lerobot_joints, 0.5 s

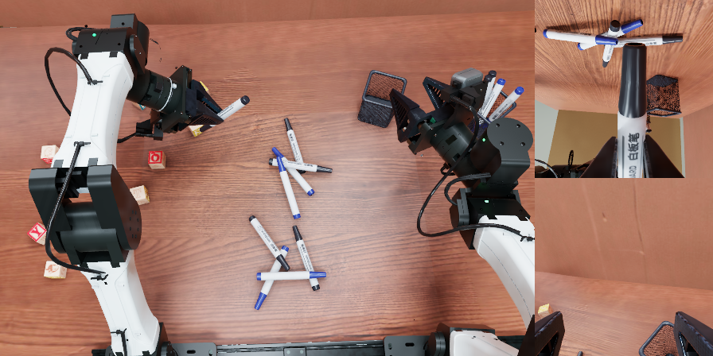R joints -3 77 36 34 -30 8, 408 -196 253, 89 43 -12, 40 -89 -20, 66. L joints 1 125 115 -82 46 -91, 417 136 188, -2 -73 -69, 100 3 -6, 14. Camera 29 32 896, 35 2 -94, -3 -100 -3
{"right_j1.pos": -3.3, "right_j2.pos": 77.3, "right_j3.pos": 35.6, "right_j4.pos": 33.9, "right_j5.pos": -30.0, "right_j6.pos": 7.9, "right_grip.pos": 65, "left_j1.pos": 1.1, "left_j2.pos": 125.2, "left_j3.pos": 114.8, "left_j4.pos": -82.4, "left_j5.pos": 46.2, "left_j6.pos": -90.8, "left_grip.pos": 14}

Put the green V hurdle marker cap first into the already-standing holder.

{"right_j1.pos": 15.2, "right_j2.pos": 90.3, "right_j3.pos": 35.6, "right_j4.pos": 61.6, "right_j5.pos": -35.9, "right_j6.pos": 21.0, "right_grip.pos": 66, "left_j1.pos": -7.4, "left_j2.pos": 119.0, "left_j3.pos": 96.5, "left_j4.pos": -66.5, "left_j5.pos": 65.7, "left_j6.pos": -98.7, "left_grip.pos": 0}
